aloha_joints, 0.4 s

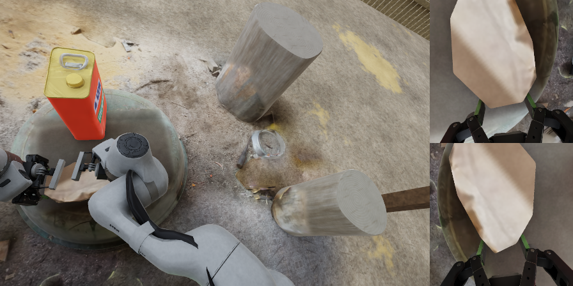R joints 31 29 23 -85 0 119 -54, 452 263 250, -6 21 -98, 97 26 -1, 67. L joints -9 -23 34 -143 0 122 99, 394 449 245, 6 -21 -98, -97 -26 -1, 79. Camera 292 112 1028, 48 -21 -85, 16 -93 32
[-0.155, -0.402, 0.592, -2.494, -0.006, 2.130, 1.726, 0.90, 0.533, 0.505, 0.399, -1.477, -0.006, 2.074, -0.939, 0.77]

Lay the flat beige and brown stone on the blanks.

[-0.172, -0.390, 0.597, -2.510, -0.034, 2.153, 1.739, 0.44, 0.537, 0.518, 0.406, -1.485, 0.005, 2.111, -0.938, 0.40]
